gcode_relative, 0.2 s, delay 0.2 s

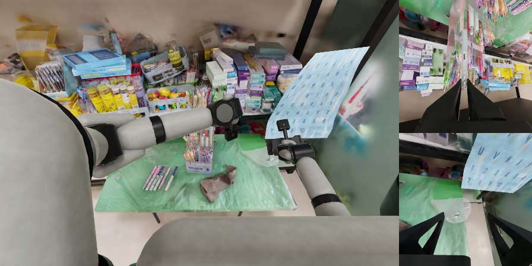R 590 -290 169, 74 -15 -65, 0 -98 22, 89. L 597 19 353, 68 34 -64, -45 89 0, 11. Base. Camera 62 61 781, 70 2 -71, 0 -100 -2

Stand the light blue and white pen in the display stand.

T2 G91 G1 X-0.3 Y0.0 Z-16.6 A-0.1 B0.0 C0.1 S6.7
